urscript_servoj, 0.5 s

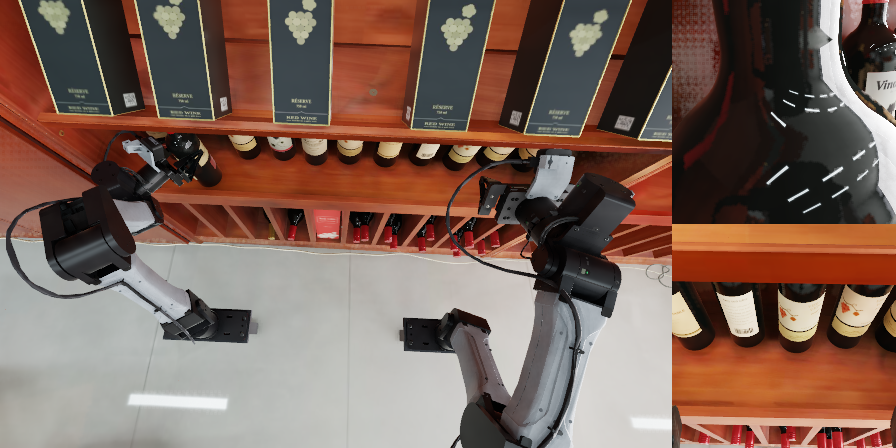R joints -17 52 65 -48 -16 -10, 277 -338 305, 84 3 -55, 3 -100 -1, 98. L joints 31 110 42 69 68 0, 418 367 160, 79 -61 0, -61 -79 -1, 70. Camera -10 -14 837, 33 0 -94, 5 -100 1
servoj([-0.3051, 0.9010, 1.1268, -0.8301, -0.2835, -0.1804]) # right
rq_move(0) # right
servoj([0.5348, 1.9275, 0.7263, 1.2125, 1.1909, -0.0039]) # left
rq_move(75) # left

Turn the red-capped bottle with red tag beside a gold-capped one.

servoj([0.5442, 1.9186, 0.7189, 1.1967, 1.1951, 0.0007]) # left
rq_move(1) # left
